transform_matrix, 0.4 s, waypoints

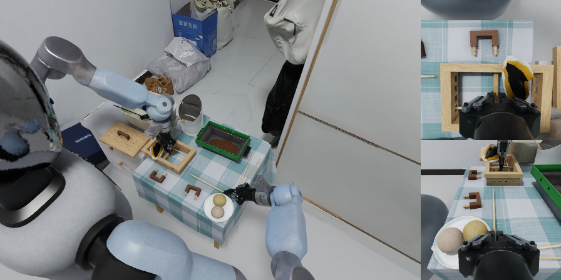R 435 -174 18, 0 76 -64, 100 0 0, 4. L 473 144 25, 0 1 -100, 1 100 1, 10. Camera -26 -387 1001, 53 33 -78, 52 -86 0
right matrix: 0.004 1.000 0.001 0.435 0.644 -0.003 0.765 -0.174 0.765 -0.002 -0.644 0.018; gripper: 0.004
left matrix: -1.000 0.011 0.001 0.473 0.011 1.000 0.007 0.144 -0.001 0.007 -1.000 0.025; gripper: 0.010

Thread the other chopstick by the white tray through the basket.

right matrix: 0.008 1.000 0.009 0.437 0.644 -0.012 0.765 -0.159 0.765 -0.001 -0.644 0.025; gripper: 0.000
left matrix: -1.000 0.010 0.001 0.473 0.010 1.000 0.007 0.144 -0.001 0.007 -1.000 0.025; gripper: 0.000
